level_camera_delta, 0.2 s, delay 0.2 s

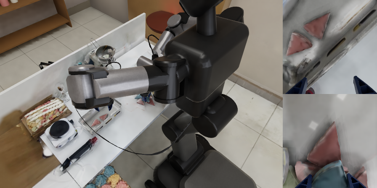R 35 982 769, 0 100 0, -55 0 -84, 39. L -206 871 598, 0 100 0, 100 0 7, 52. Camera 1011, 0 77 63, 100 0 0

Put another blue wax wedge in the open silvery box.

R489433508500500500496 L500500500500500500501
